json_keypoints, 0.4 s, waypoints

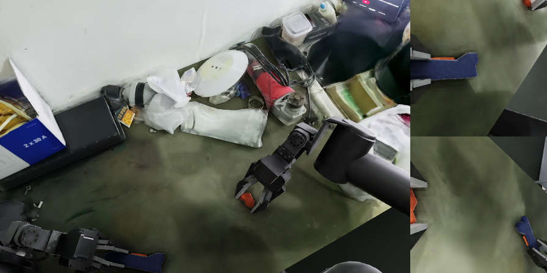R 281 -148 19, -21 67 -71, 95 30 0, 44. L 300 183 20, -43 -57 -70, -80 60 0, 25. Camera 159 32 784, 39 -20 -90, -45 -89 0
{"right": {"points": [305.9, -228.6, 104.3, 250.0, -157.5, 19.1, 311.3, -138.0, 19.4]}, "left": {"points": [351.7, 251.2, 104.2, 282.3, 196.9, 19.7, 318.4, 169.6, 19.6]}}

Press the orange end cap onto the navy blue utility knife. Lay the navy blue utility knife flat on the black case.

{"right": {"points": [305.8, -228.0, 109.5, 271.0, -150.1, 24.4, 290.1, -144.1, 24.5]}, "left": {"points": [351.7, 249.0, 110.3, 292.3, 187.1, 25.7, 308.3, 175.1, 25.7]}}
